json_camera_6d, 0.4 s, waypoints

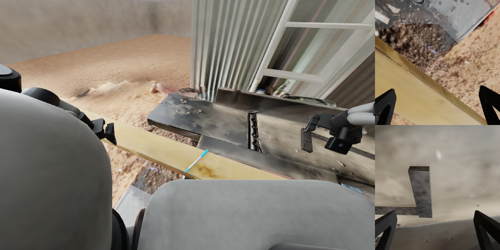R 538 41 454, 18 48 86, -82 -41 40, 82. L -307 75 389, 0 70 71, -91 29 -29, 89. Base. Camera 476, 0 -69 -72
{"right": {"position": [0.538, 0.041, 0.454], "rotation": [-0.546, 0.773, -0.323, -0.819, -0.412, 0.400], "gripper": 0.082}, "left": {"position": [-0.307, 0.075, 0.389], "rotation": [0.410, 0.652, -0.638, -0.912, 0.294, -0.286], "gripper": 0.089}, "base": [0.000, 0.000, 0.000]}

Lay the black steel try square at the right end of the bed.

{"right": {"position": [0.530, 0.040, 0.444], "rotation": [-0.550, 0.774, -0.314, -0.815, -0.415, 0.405], "gripper": 0.082}, "left": {"position": [-0.307, 0.075, 0.389], "rotation": [0.410, 0.651, -0.639, -0.912, 0.292, -0.287], "gripper": 0.089}, "base": [0.000, 0.000, 0.000]}
